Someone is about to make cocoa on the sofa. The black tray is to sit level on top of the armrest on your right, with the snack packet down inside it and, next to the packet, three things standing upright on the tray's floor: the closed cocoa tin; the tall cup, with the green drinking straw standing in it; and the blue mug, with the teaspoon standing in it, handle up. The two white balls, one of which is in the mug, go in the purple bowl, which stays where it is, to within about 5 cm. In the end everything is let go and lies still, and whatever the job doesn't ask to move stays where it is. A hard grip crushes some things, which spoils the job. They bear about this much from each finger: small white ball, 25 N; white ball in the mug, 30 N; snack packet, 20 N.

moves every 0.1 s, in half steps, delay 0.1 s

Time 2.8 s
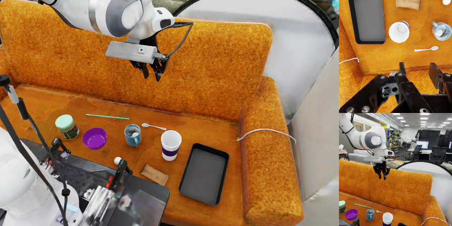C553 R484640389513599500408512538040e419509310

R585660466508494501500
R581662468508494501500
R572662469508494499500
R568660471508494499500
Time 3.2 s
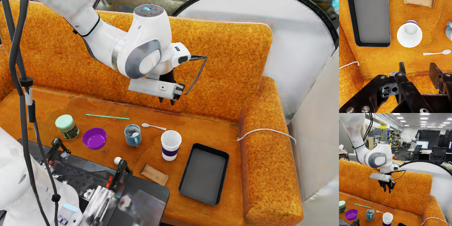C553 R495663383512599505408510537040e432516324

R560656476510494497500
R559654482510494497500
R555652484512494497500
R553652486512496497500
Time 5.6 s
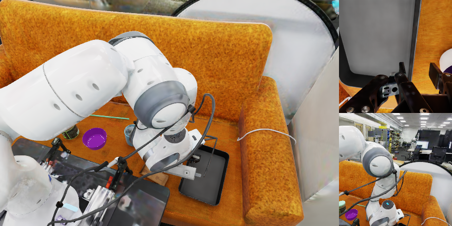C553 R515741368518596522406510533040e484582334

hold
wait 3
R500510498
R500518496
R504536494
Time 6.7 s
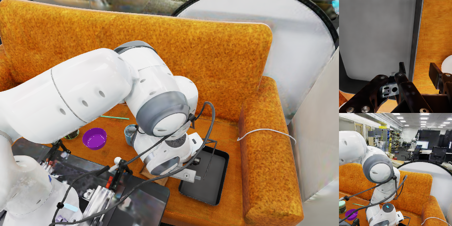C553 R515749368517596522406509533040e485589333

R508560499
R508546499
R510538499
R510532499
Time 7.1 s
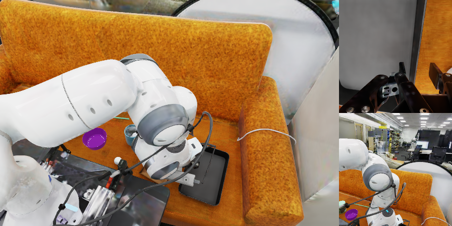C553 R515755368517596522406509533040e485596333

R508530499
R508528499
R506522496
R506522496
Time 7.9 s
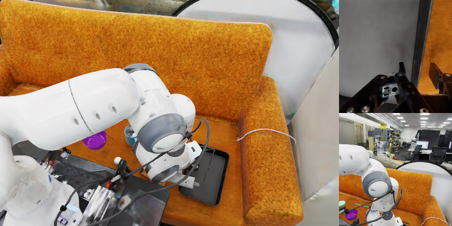C553 R516761368518596523406510534040e484602333

R504508496
R504506496
R504504496
R504504496496498500460
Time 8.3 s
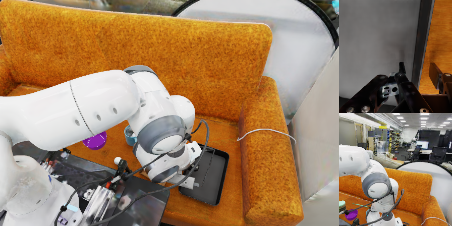C553 R516762368518596523406510534040e484603332

R502504494496498500460
R500504494496498500463
R500504496496500500473
R498502500498500500483
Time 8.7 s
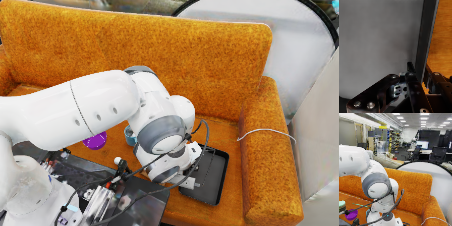C553 R516762367518596522406510533011e484603333

R500502502498500500493
hold
hold
hold
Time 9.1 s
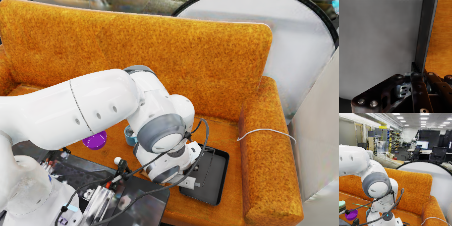C553 R516763367519596522406511532004e484603333

R498488502
R498476502
R500452500
R500428500
R508392495
R515362487500500502496
R530332476500498502496
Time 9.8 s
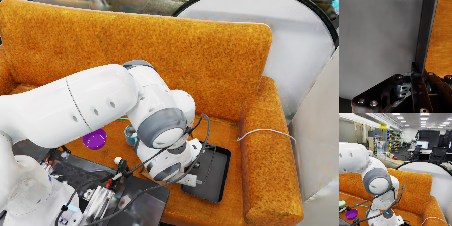C553 R519757368519596522406512531004e484598333

R539314467498496504496
R547308457498496504496
R550306452498496506496
R554322448498496504496
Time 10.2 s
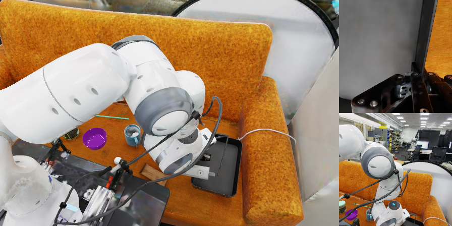C553 R529736367520595522405514527004e486579329

R560338450500494504496
R574368449502492504496
R590394446502490504496
R615424442502490502496
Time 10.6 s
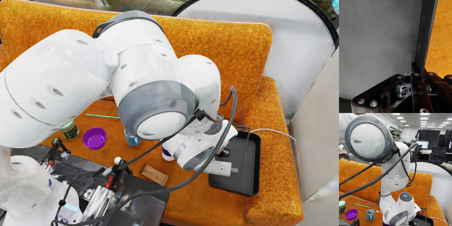C553 R542716360519596521404513525004e486562316

R639448442502490500496
R654466447502488498496
R662478454504488496496
R657494463506488496496
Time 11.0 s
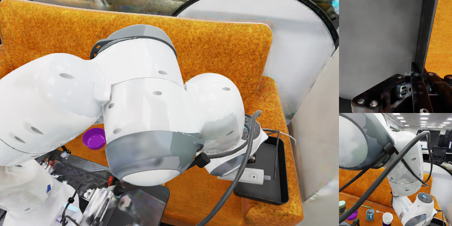C553 R564707347517597520403513520004e489562299

R651506469506490496496
R615530484506492496496
R582550498506494496496
R549558514508496499496
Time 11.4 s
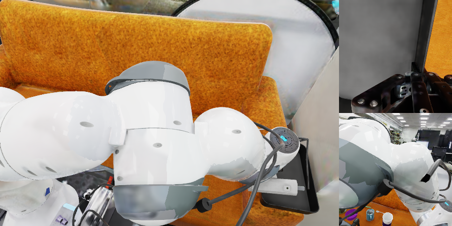C553 R581708340517597520402513517004e491571292

R529556520508496499496
R520534522506496496496
R519510519504498496496
R519492517504498496496
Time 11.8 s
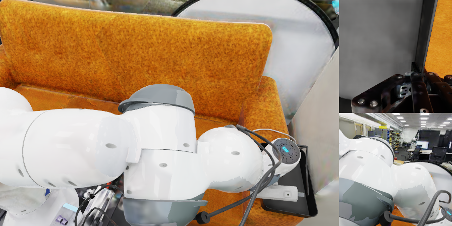C553 R583718340516596522402512516004e493581292

R519484517504498496496
R515482517
R515484515
R513486513
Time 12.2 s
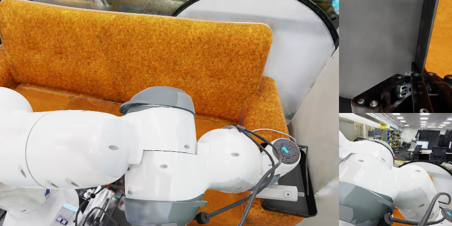C553 R584718341516596522402512516004e493582292

R512488507
R510492503
R508494499
R508496497
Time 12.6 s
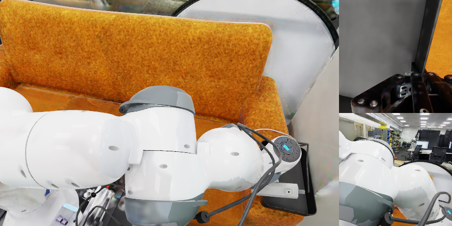C553 R584717343516596523402513516004e493582292

R508496497
R508496497
R508496497
R508502497
R508508497
R508510497
R508514497
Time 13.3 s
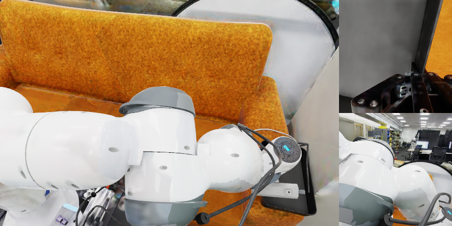C553 R584717343516596524402513515004e493583292

R508520495
R508520495
R508524495
R500500500500500500496
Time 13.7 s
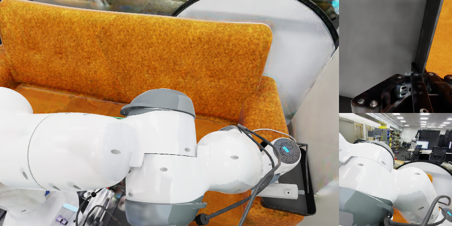C553 R584719343516596524402513515004e493584292

R500500500
hold
R498498500
R496498500
R496498498
R498504498
R498510496
R500512494
R502518494498502498496
R503522492
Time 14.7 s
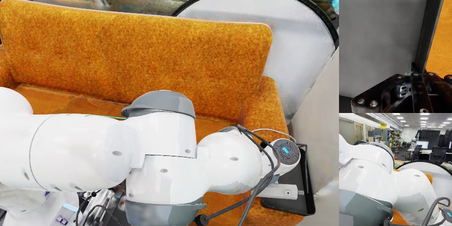C553 R584719343516596524402513514004e493585292

R505520492
R505522492
R504522494
R504522494
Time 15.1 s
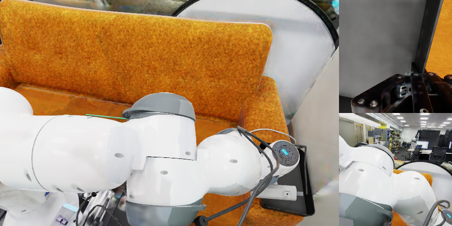C553 R584721343516596524402512514004e493586292

R504522494
R504522494
R504524494
R504526494
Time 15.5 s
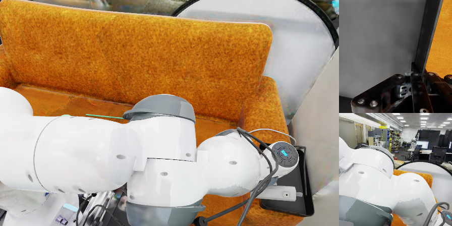C553 R584722343516596524402512515004e493587292

R500500500500500500496
hold
R498500500
R496500500
R494500500
R494500500
R492502499
R490504499498500498496
R488508501
R486510501498502498496
R486510501
R486510501
R486510501
R486510501
R486510501
R486510501
R486510501
R486510501
R482508501
R476506502
R472502502
R468500502
R468500500
R468502498
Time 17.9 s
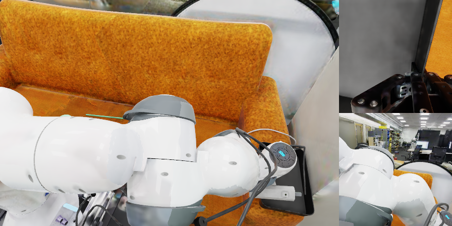C553 R584722344517595525402514515004e493587292

R472502496
R474502494
R476504494
R478504494
R478504494
R478504494
R478504494
R478504494
R478504494
R480502495
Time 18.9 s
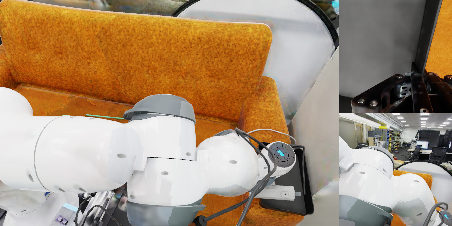C553 R584723344518595525402514514004e493587293

R482502497
R486500497
R490500497
R494502498
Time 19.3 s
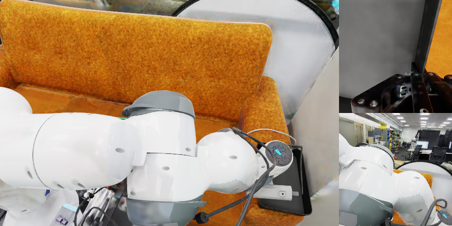C553 R582722343517596524402514515004e493586293

hold
hold
hold
hold
R502502500500500500526
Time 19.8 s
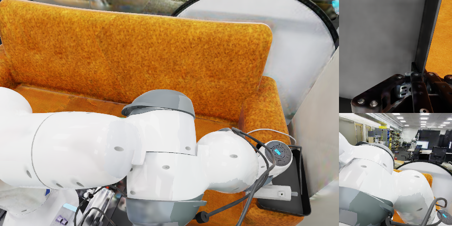C553 R581722343517596523402513516004e493585293

R502500500500500500526
R502500500500500500524
R504500502500500498514
R504500502500500498505
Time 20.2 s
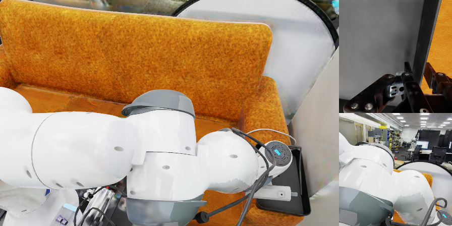C553 R581723343517596523402513515027e493585293

R504500502
R504500502
R504500502
R504498500
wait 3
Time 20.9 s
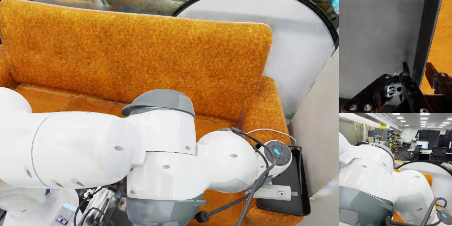C553 R582723343517596523402514515030e493585293

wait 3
R500488500
R500474500
R498450500
R494428502
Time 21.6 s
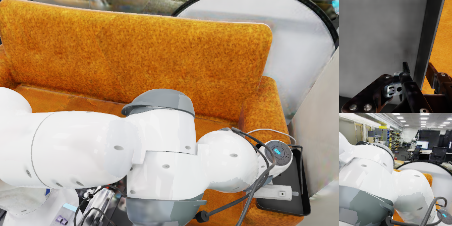C553 R582721343518596523402515516030e493584293

R475418508500504506500
R455416515499506510500
R409436531499516518500
R370454549498526524500
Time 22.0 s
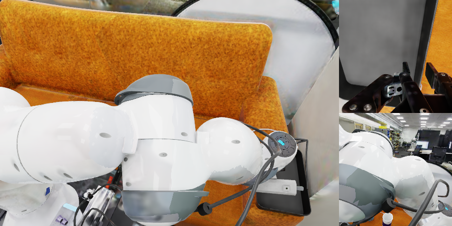C553 R582712344519596522403515518030e492576294

R335472562498534530506
R319480565496540530506
R315480565494544530500
R315478561492546527500
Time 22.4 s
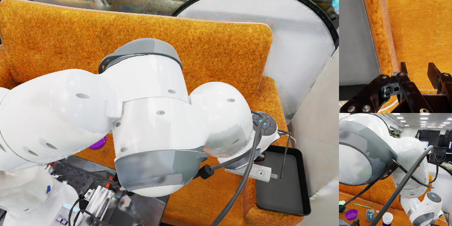C553 R562709355510598520406503534036e489564301

R317476559490546527500
R319476557490546527500
R321476557490546525500
R323478557488546525500
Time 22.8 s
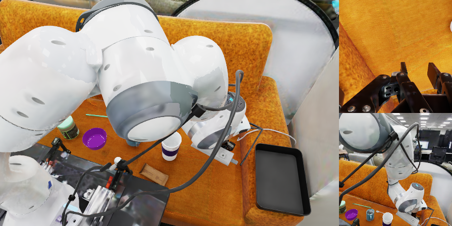C553 R533708368499599514419491557036e482553316

R332484554488544523500
R340488550488542523500
R375512535491532517500
R410534519493524514500
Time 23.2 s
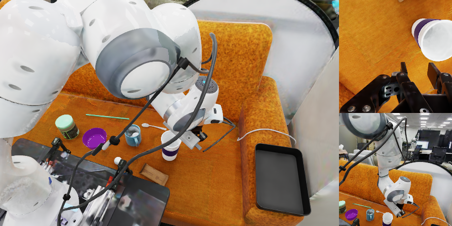C553 R510707378491599510433487573036e476549326

R450546502495514508500
R476554496498508506500
R488544495500506504500
R494532500
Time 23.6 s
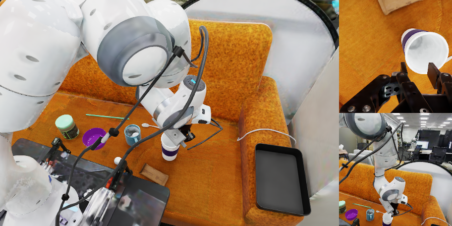C553 R504712378490599507438488577036e475550331

R496520506
R497514510
R497510512
R495510510
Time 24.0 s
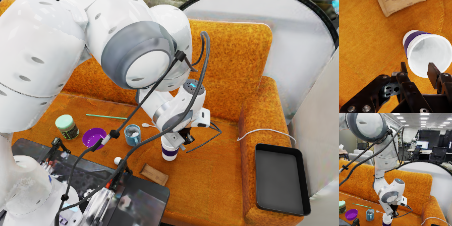C553 R504714378490599508439488578036e476551331

R493508508
R494506504
R496502502
hold
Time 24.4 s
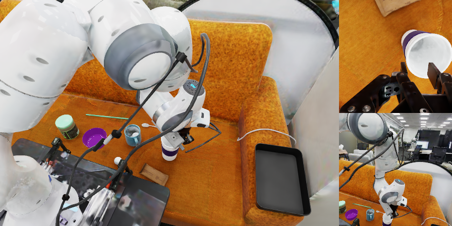C553 R504715379489599508440487579036e476552332

hold
hold
hold
R498496498
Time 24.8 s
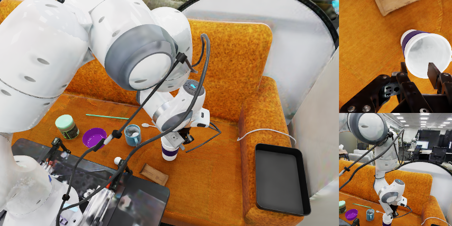C553 R504715379489599508439487578036e476553332

hold
hold
hold
hold
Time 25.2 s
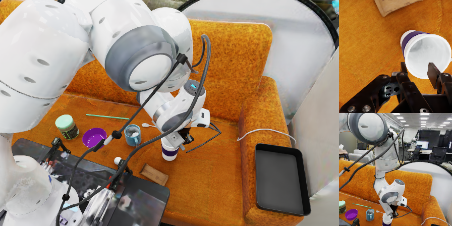C553 R504715379489599508439486578036e476553332

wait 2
R500510500
R500522500
R500542500
R500562500
R502574500
R506578502498498498500
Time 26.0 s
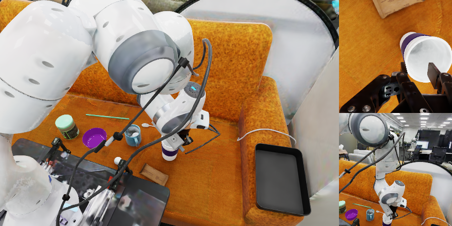C553 R502719379487599508439485578036e478556332

R510564503
R514558503
R514552503500498494500
R514546503500498494500
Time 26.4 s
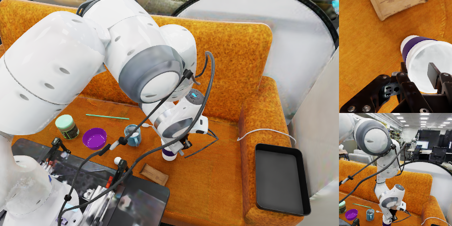C553 R502725379485599507440485578036e480562333

R512544501500498494500
R512536501500498494500
R512534499501498492500
R510534499501500492500
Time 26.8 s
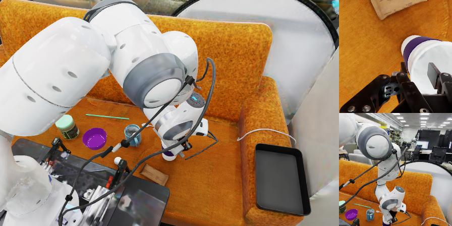C553 R502729379485599508440484578036e481566334

R510536499499500492500
R508536499498498494500
R510530501498498494500
R510524501500498494500
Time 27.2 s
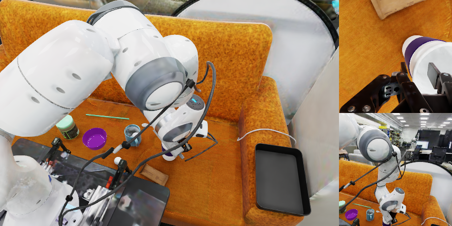C553 R502732379485599508440485578036e481567334

R510520499498498494500
R508518497498498494500
R508516497498498494464
R506514498500498494464
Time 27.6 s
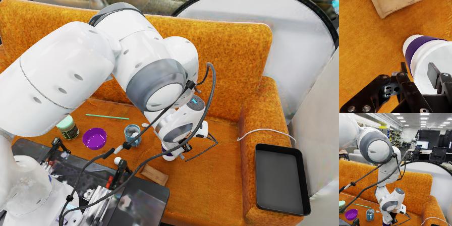C553 R503733379486599508439485578034e481569335

R504512500500500496467
R502506500500500496478
R502502500500500498488
R502500498500500498491
